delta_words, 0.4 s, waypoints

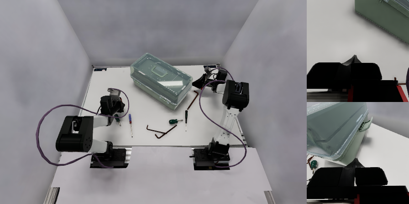R 276 773 611, -95 4 31, 31 28 91, 0. L -227 801 451, 28 51 81, 96 -18 -22, 0. Camera 854, -2 86 51, 100 2 0

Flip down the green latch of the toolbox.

R right 0 L right 34 up 30 away 82 tipaway 17 cw 22 tipright 5
